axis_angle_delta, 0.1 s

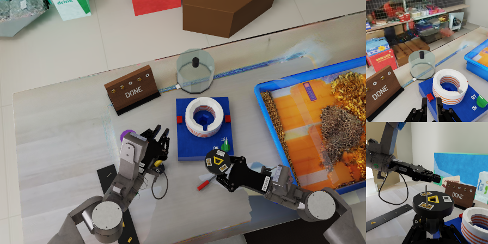R 328 -112 157, 65 76 0, 76 -65 -1, 20. L 445 -11 189, 68 -67 -31, -70 -71 1, 15. Camera 160 26 985, 34 -11 -93, -31 -95 0

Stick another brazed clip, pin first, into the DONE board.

right position: -0.3 0.0 0.2; rotation: 0.02 0.01 1.00 2.9; gripper: 0.0
left position: -2.1 -0.5 1.2; rotation: 0.00 -0.10 -1.00 5.4; gripper: 1.6
